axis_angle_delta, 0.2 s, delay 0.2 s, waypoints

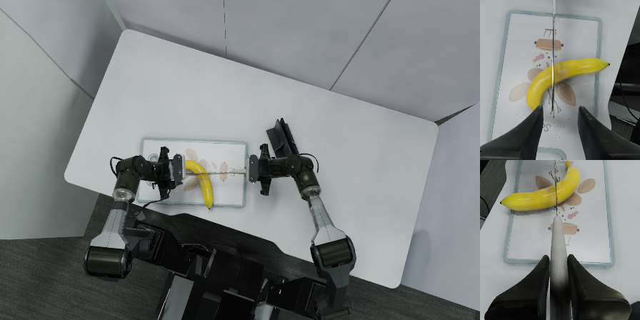R 305 53 123, -16 59 -79, 94 33 5, 17. L 218 255 141, 16 -40 -90, -94 -35 -1, 37. Camera 127 20 1437, 15 5 -99, 32 -95 0

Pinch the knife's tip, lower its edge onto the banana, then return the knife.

right position: 0.0 0.0 -0.1; rotation: -0.29 0.89 -0.34 0.3; gripper: 0.0
left position: 1.3 -0.3 -2.5; rotation: 0.12 -0.93 0.36 1.4; gripper: 3.5
